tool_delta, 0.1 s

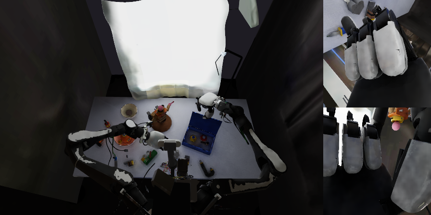R 226 967 564, -51 82 -25, 44 -1 -90, 35, tips 33 105 75, 35 44 80, 22 77 10, 38 76 -3, 52 74 -17. L -53 1092 429, -7 99 -13, 94 2 -33, 59, tips 31 -110 76, 31 -26 80, 21 -71 12, 36 -70 -1, 51 -70 -13. Camera 1200, -1 85 53, 100 2 0

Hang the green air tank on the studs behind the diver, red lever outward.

R500500500500500500506t500499500i500501500 L477494525504499518496t500500500i500500500
